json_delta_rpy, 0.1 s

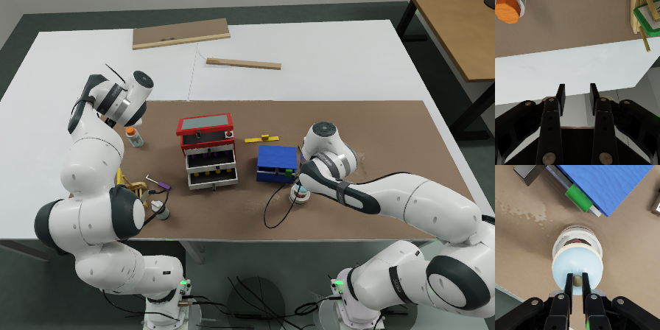R 359 -175 150, 0 -1 -100, 62 -79 0, 13. L 546 614 279, 4 68 -73, -99 13 7, 33. Camera -143 49 1130, 51 0 -86, 0 -100 -1

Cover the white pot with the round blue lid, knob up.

{"right": {"position": {"x": 0.2, "y": -0.4, "z": -7.2}, "grip": 0.00}, "left": {"grip": 0.39}}
